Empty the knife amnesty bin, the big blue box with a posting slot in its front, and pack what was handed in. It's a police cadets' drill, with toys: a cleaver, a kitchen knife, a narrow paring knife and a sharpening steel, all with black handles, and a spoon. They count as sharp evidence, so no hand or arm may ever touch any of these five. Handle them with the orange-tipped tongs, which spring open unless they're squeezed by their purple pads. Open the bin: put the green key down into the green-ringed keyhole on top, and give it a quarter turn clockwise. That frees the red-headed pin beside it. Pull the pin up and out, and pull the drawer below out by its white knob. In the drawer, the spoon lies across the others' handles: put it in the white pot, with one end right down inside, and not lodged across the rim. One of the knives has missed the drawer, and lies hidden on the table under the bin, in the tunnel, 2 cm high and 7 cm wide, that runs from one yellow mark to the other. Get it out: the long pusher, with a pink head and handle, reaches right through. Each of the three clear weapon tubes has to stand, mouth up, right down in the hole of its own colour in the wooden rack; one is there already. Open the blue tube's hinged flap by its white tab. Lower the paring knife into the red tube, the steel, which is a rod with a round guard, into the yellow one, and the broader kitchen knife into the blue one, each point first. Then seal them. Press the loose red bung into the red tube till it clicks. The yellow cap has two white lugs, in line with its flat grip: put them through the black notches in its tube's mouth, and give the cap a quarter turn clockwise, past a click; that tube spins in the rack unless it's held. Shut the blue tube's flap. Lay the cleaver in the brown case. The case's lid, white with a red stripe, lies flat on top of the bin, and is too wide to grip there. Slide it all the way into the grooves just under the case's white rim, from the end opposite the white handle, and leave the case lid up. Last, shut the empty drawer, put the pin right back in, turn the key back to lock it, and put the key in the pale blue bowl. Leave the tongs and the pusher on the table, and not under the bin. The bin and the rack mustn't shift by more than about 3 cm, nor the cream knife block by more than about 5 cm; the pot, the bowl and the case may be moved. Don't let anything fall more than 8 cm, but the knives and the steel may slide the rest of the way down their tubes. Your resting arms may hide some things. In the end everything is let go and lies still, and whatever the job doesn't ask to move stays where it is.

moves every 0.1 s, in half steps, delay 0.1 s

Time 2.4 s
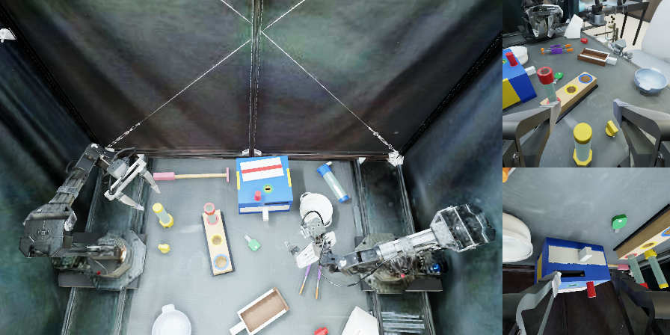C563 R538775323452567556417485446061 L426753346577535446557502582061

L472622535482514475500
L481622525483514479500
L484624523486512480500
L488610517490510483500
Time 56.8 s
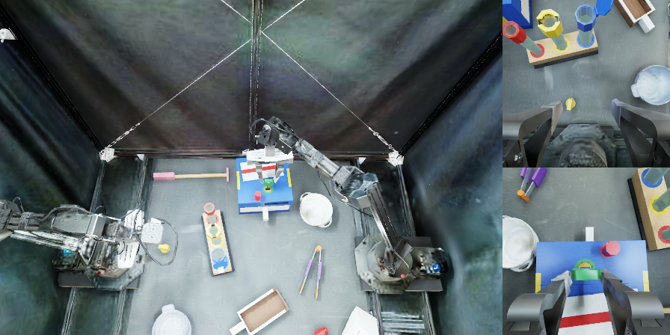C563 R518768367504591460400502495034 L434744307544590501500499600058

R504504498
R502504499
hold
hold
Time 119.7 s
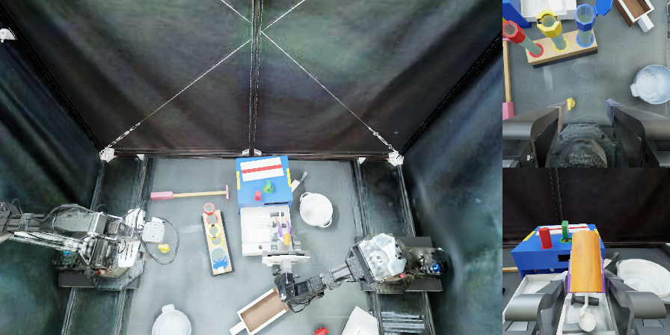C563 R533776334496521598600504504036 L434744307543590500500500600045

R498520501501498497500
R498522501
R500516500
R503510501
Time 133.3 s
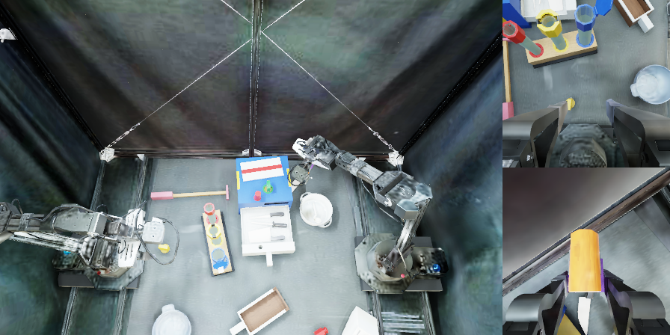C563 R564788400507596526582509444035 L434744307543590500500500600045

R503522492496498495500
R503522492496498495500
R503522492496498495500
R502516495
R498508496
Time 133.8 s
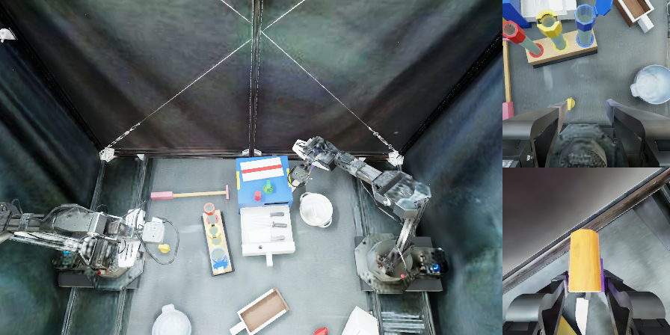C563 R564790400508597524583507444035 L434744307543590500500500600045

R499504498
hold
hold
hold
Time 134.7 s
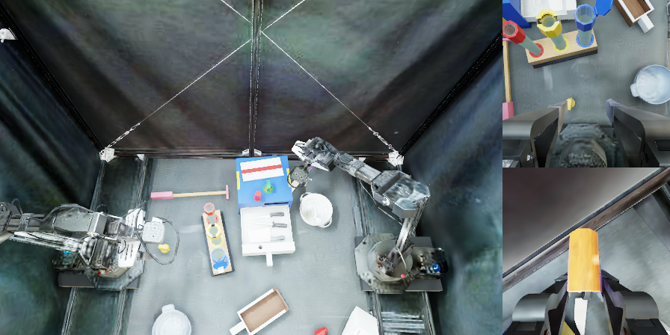C563 R564791400509597524583507444027 L434744307543590500500500600045

R500500500500500500474
R516490501
R532482502
R537456503
R534432506
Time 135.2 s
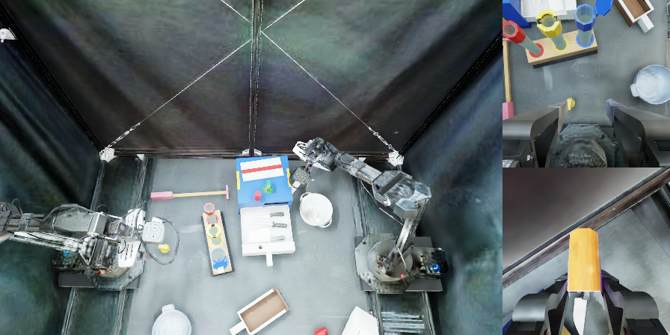C563 R566790399509597523584505446027 L434744307543590500500500600045

R525412506504504505490
R517400507507502506490
R513390505512500506490
R513388500515498504490
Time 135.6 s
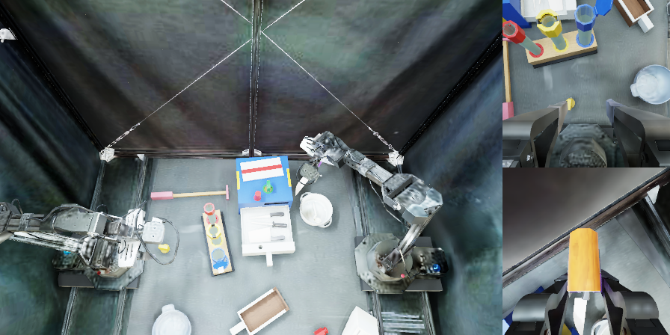C563 R571779398510597523584504446027 L434744307543590500500500600045

R514372496519494502490
R513360490521492503490
R505344478524490504490
R503336470526490503490
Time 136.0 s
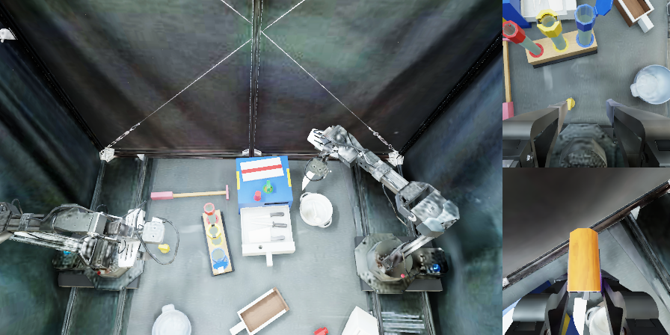C563 R574763397509595530585508449027 L434744307543590500500500600045

R497334461528488502490
R495334456528486502490
R490338447529486501490
R487342440529486501490
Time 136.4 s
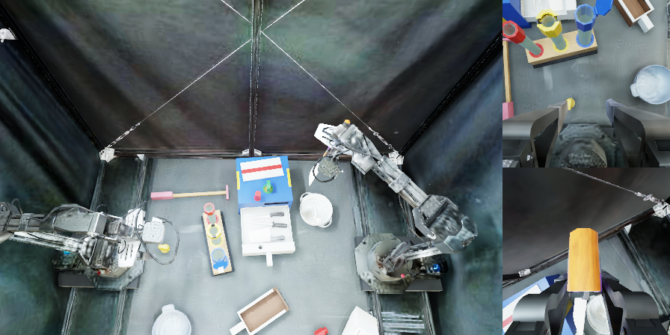C563 R573734390507589545590514458027 L434744307543590500500500600045

R480350430529486501490
R476354425529486501490
R469362417532486502490
R462370412532486502490
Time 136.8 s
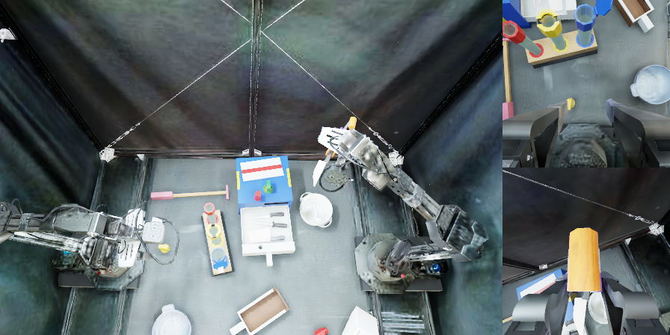C563 R569709377503580560594518470027 L434744307543590500500500600045

R455380406532484502490
R453388401533486504490
R441404395534486502490
R433416392534484502490
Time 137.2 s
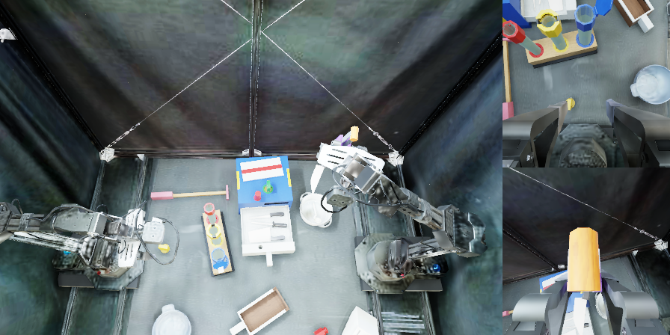C563 R560689360496567574596522485027 L434744307543590500500500600045

R425430389536484501490
R422440387536484501490
R416456383536486501490
R413466382536484501490
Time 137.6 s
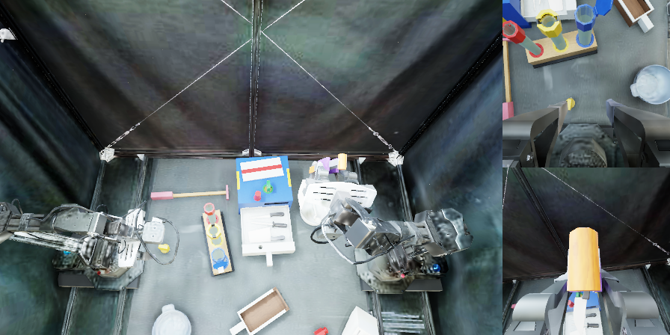C563 R547678340487551585597522501027 L434744307543590500500500600045

R409482384536482501490
R406494385537482503490
R403512389538482502490
R404524395538482502490
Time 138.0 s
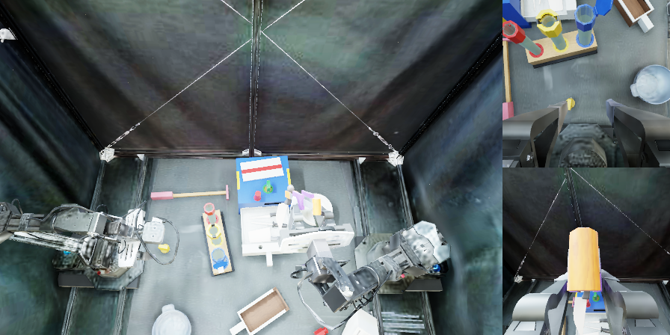C563 R529676319478532592597518517027 L434744307543590500500500600045

R403540402537480503490
R402554409538480502490
R404574424540480501490
R408588433540478501490
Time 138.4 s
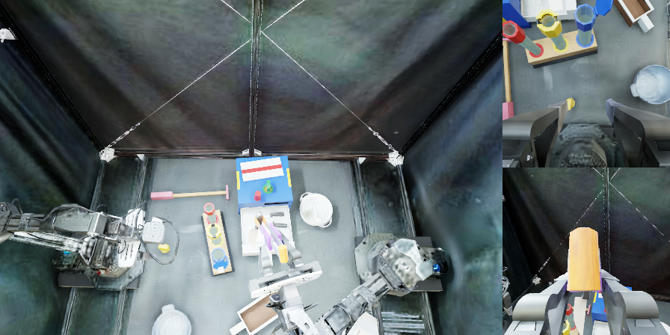C563 R512685302466511593594512533027 L434744307543590500500500600045

R416600449539478499490
R421608460539480499490
R432614479536480501490
R442614494533482500490
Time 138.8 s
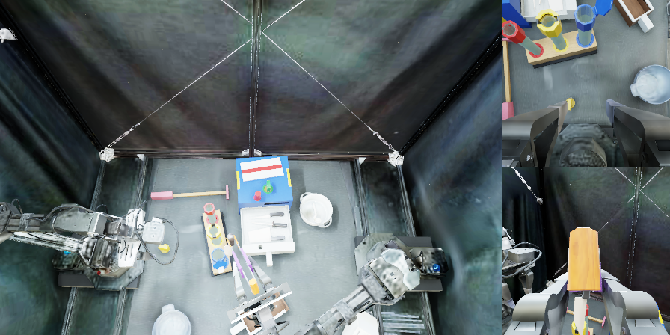C563 R496705292453491588588501547027 L434744307543590500500500600045

R456598510529486500490
R467584520524492500490
R481556516514496502490
R492536511508498503490
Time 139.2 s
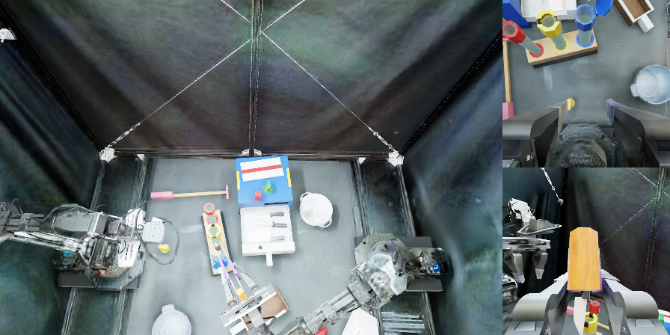C563 R488723292446479581584492554027 L434744307543590500500500600045

R499514507
R499500507
R499490507
R501488506
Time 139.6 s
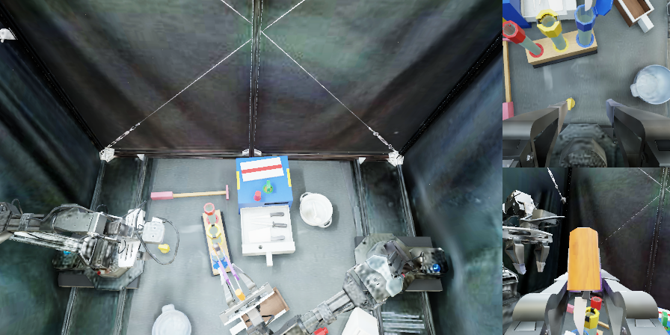C563 R488728292445478580583490555027 L434744307543590500500500600045

R502486508
R501486506
R501490506
R502492508
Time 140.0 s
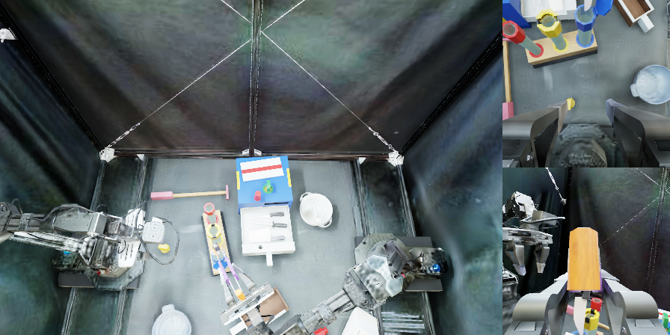C563 R488727292445476580583490555027 L434744307543590500500500600045

R500494504
R501494502
R502496499
R502496499
R502496499
R502496499
R500496500
R500496500
R500496500
R502496499
R500496500
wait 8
R500514500499500498490
R499530503499502494490
R499548503499502494490
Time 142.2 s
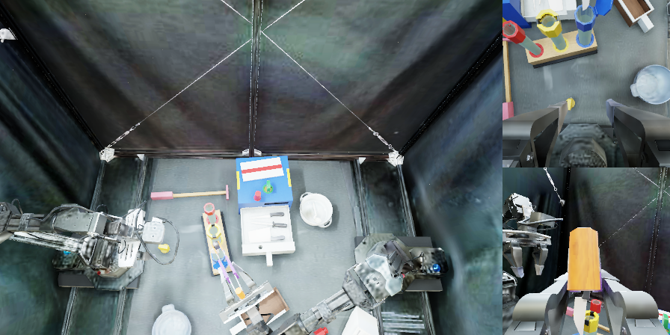C563 R488727293445476580584491554027 L434744307543590500500500600045

R500560500
R498574501504500494490
R497580499506500493490
R497580499504502494490
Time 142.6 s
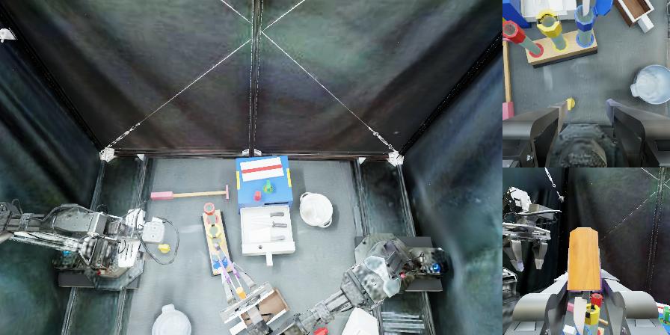C563 R488732294445477581584493554027 L434744307543590500500500600045

R497578499504502494490
R500560500503502492490
R500556500503502492490
R500558500504502494490
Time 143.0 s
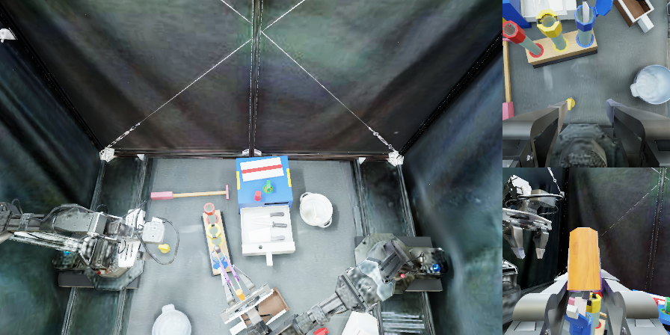C563 R488740293446477581584493554027 L434744307543590500500500600045

R500560500504502494490
R501550502504500494490
R501544502504500494490
R500546500503502492490
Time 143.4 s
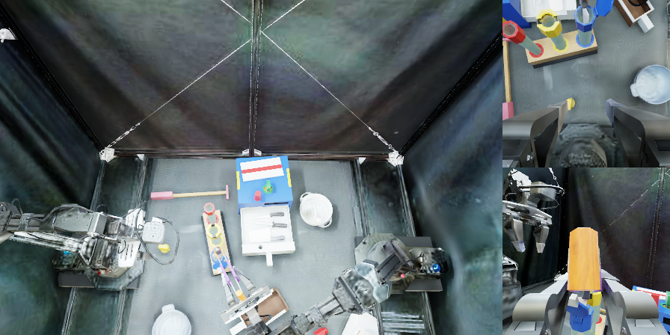C563 R488744293446477581584493554027 L434744307543590500500500600045

R500546500503502492490
R501546502504502494490
R500546500504500494490
R501540502504500494490
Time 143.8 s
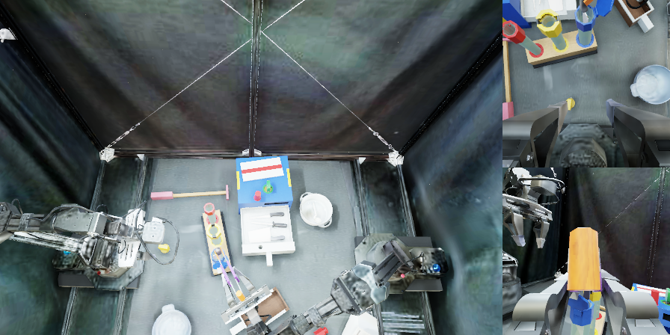C563 R488747293446477581584492554027 L434744307543590500500500600045

R501534502504502494490
R501530502504502494490
R501528502504502494490
R501526502504502494490
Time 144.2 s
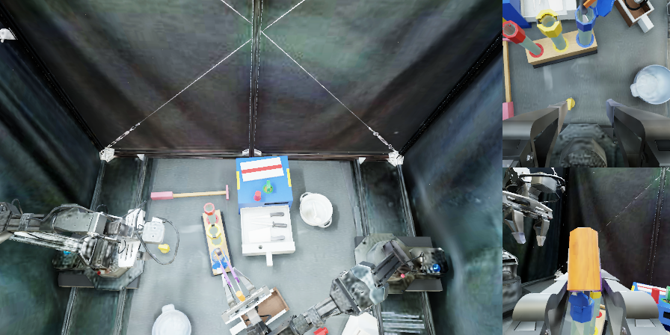C563 R488748293445477581584492554027 L434744307543590500500500600045

R501526502504502494490
R501520502
R501514502
R501508502
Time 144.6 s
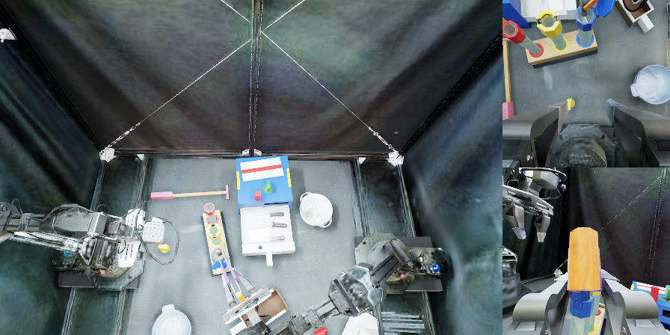C563 R488751293445477581584490554027 L434744307543590500500500600045

R501506502
hold
hold
hold
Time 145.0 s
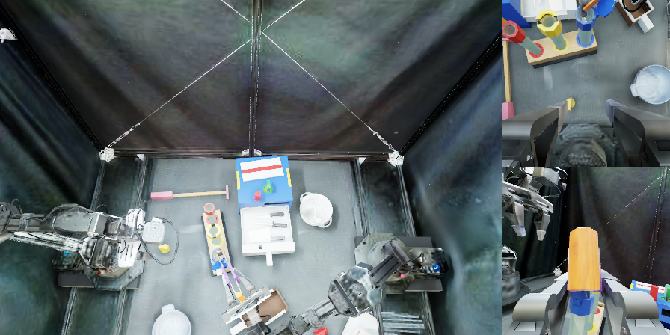C563 R488752293445477581584489554027 L434744307543590500500500600045

hold
R500500500500500500514
R500500500500500500505
hold
hold
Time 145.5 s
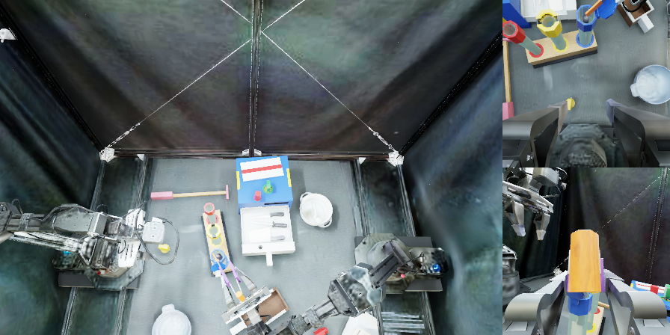C563 R488752293445477581584489554036 L434744307543590500500500600045

hold
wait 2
R500474500
R499446498
R502418504497502504500
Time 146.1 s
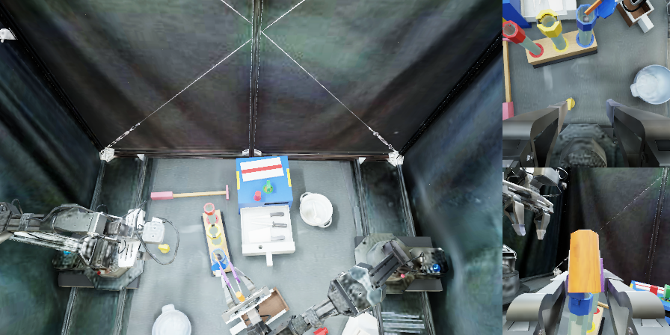C563 R488751293445477581584487553035 L434744307543590500500500600045

R505396506493504508500
R511408510484510517500
R519430517477518522500
R530452530468528526500
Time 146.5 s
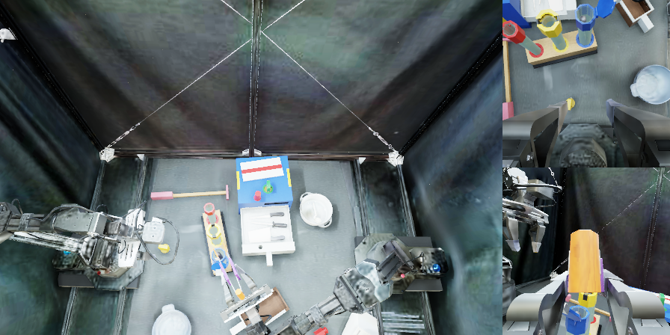C563 R489741294449479584586491550035 L434744307543590500500500600045

R539458539462536531500
R546466549459540535500
R547474553457540536500
R552480557456540534500
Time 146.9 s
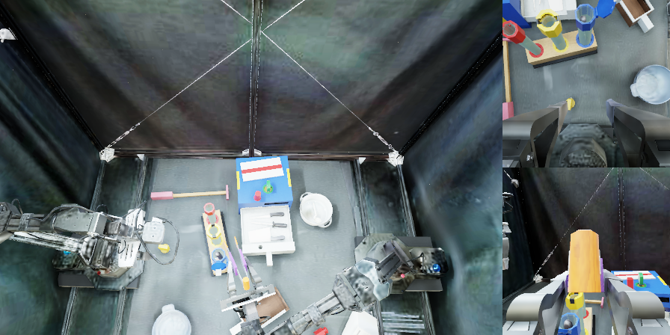C563 R496738301471491595594514530035 L434744307543590500500500600045

R554480558456540534500
R557478559455540537500
R559482563455542537500
R560486562455542537500
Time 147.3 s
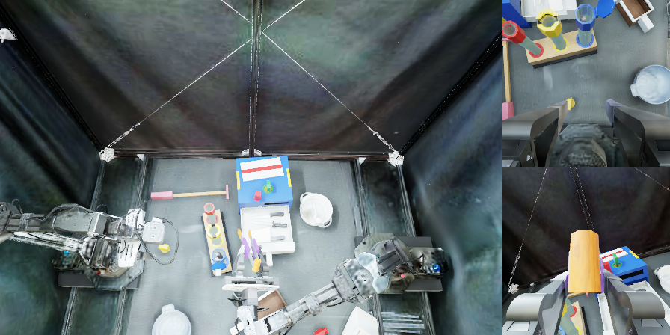C563 R506740311495512599594535500035 L434744307543590500500500600045

R561490564455540537500
R560496562456540538500
R562504561457540536500
R561514559456540534500
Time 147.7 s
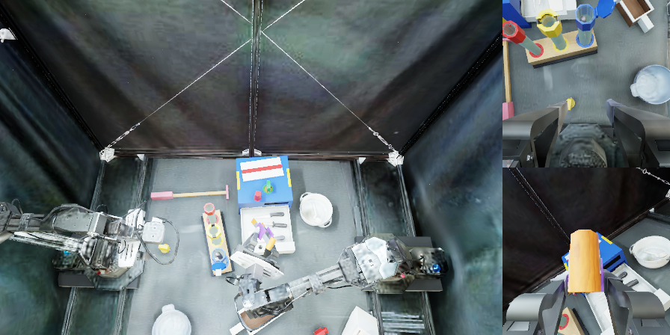C563 R516742321515538591581549467035 L434744307543590500500500600045

R560518560456540534500
R558528557456540534500
R555534556456540534500
R553542550457540536500
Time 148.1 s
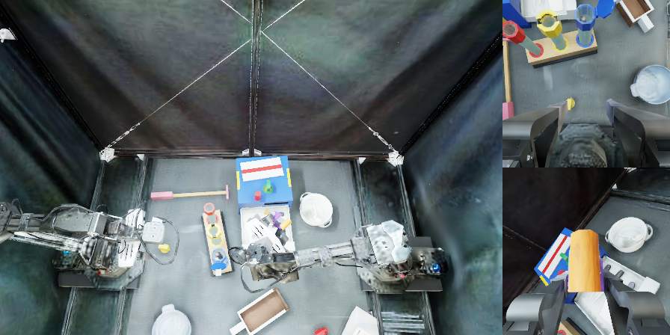C563 R527749331527563573559549436035 L434744307543590500500500600045

R549546548459540535500
R543554539459538535500
R540560537458538533500
R532560529464534531500
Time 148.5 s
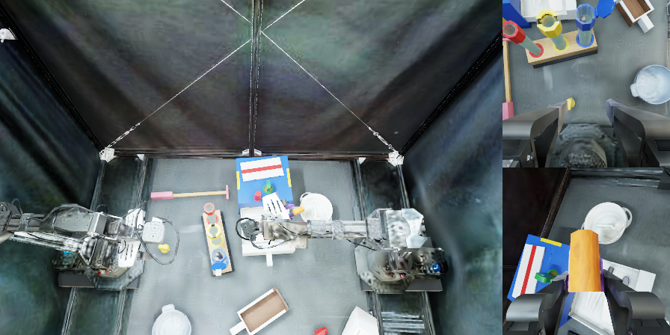C563 R536759339529583548532539413035 L434744307543590500500500600045

R525558524467532529500
R512554516475524523500
R506554513484516517500
R499546507492508511500
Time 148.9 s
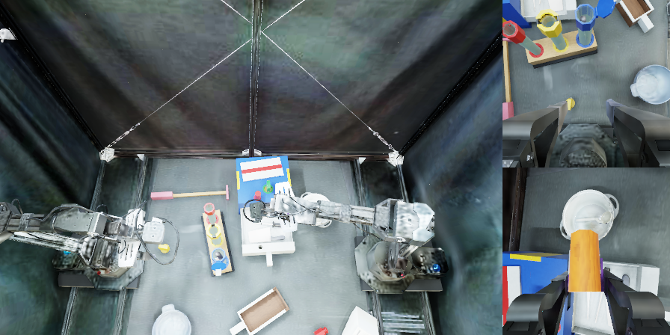C563 R540771344524593528511526404035 L434744307543590500500500600045

R495538503495504509500
R494522501498502505500
R496512500
R496508500
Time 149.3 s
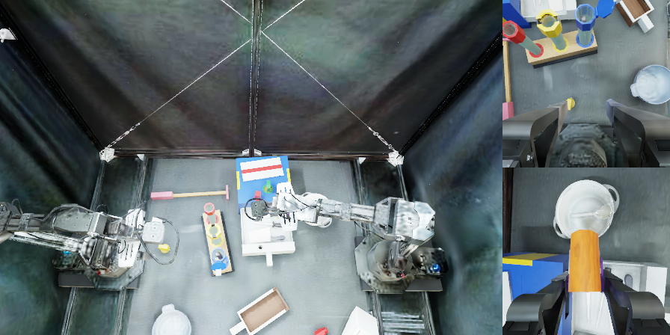C563 R540776345521594526509524403035 L434744307543590500500500600045

R496506500
R497506499
R497504499
R497504499
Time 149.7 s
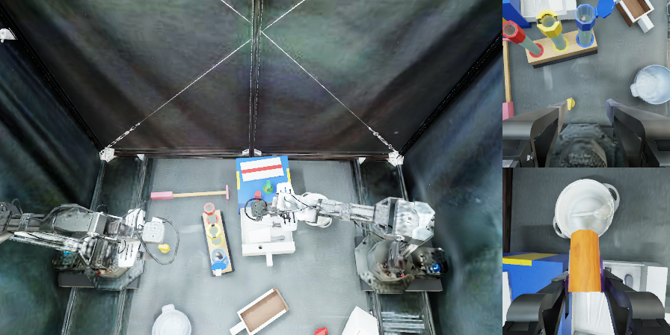C563 R540776345521594526509524403035 L434744307543590500500500600045

hold
hold
hold
hold
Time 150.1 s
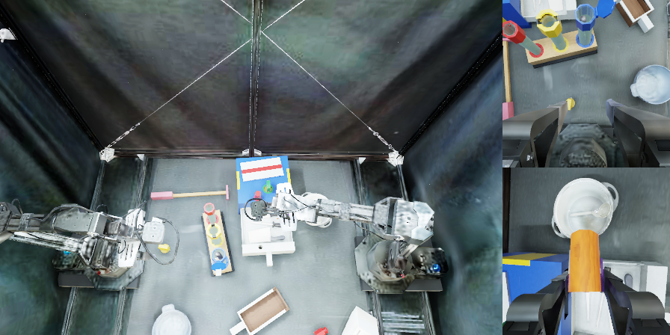C563 R540777345521595525508524403035 L434744307543590500500500600045

R499508503500500500494
R497518504500500500494
R497516504501500502495
R501516502
R501516502
